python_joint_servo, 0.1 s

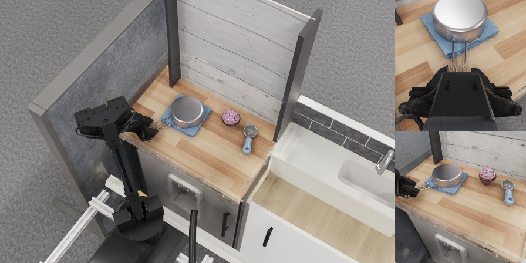R joints 57 18 43 -67 53 140, 237 152 23, 64 -37 -67, -49 -87 1, 32. Camera -249 -329 1107, 43 29 -86, 55 -84 -1
arm.servo_j([1.003, 0.320, 0.743, -1.167, 0.920, 2.452])
arm.gripper.move(0.032)

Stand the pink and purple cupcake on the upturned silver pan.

arm.servo_j([0.977, 0.236, 0.704, -1.058, 0.992, 2.354])
